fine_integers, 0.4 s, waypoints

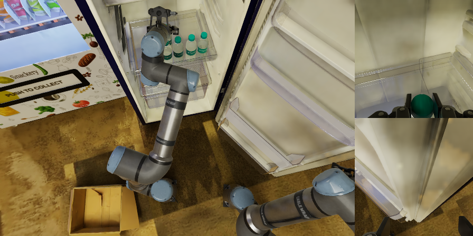R 142 -443 726, 49 -1 -87, -1 -100 0, 87. L 709 226 683, 78 -1 -63, -2 -100 -1, 30. Camera 31 78 1490, 30 7 -95, 9 -100 -5
14240,-44292,72606,30337,-212,7960,8748,70896,22629,68295,-28338,336,-13522,2994

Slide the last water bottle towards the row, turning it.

14240,-44292,72607,30337,-211,7960,8754,69310,23881,67867,-29141,4083,-14118,2083
